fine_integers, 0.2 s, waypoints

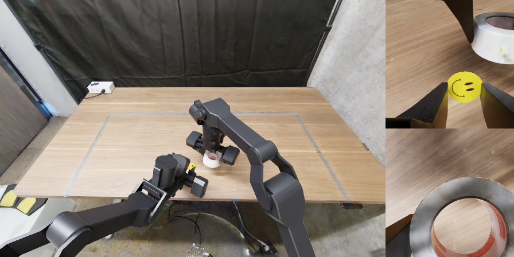R 415 -44 85, 3 -7 -100, -52 -85 4, 61. L 367 37 96, 75 -45 -48, -50 -86 1, 21. Camera 37 16 641, 69 2 -72, 1 -100 -2
41523,-4411,8506,29680,-8255,809,6116,36720,3680,9558,24056,-6416,14179,2051

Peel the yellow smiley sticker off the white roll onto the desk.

42000,-3597,8002,29689,-8228,729,5118,37853,8593,9376,26376,-7050,10654,1585
